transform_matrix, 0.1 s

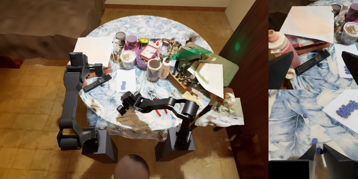R 249 77 32, 52 46 -71, 67 -74 1, 9. L 353 276 281, 78 3 -63, 3 -100 -1, 86. Camera -195 31 940, 51 -2 -86, -3 -100 0
right matrix: 0.521 0.674 0.524 0.249 0.489 -0.739 0.464 0.077 0.700 0.015 -0.714 0.032; gripper: 0.009
left matrix: 0.625 0.028 0.780 0.353 0.011 -1.000 0.027 0.276 0.781 -0.009 -0.625 0.281; gripper: 0.086

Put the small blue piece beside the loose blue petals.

right matrix: 0.521 0.677 0.520 0.250 0.492 -0.736 0.465 0.077 0.697 0.014 -0.717 0.023; gripper: 0.005
left matrix: 0.624 0.028 0.781 0.353 0.011 -1.000 0.027 0.276 0.781 -0.009 -0.624 0.281
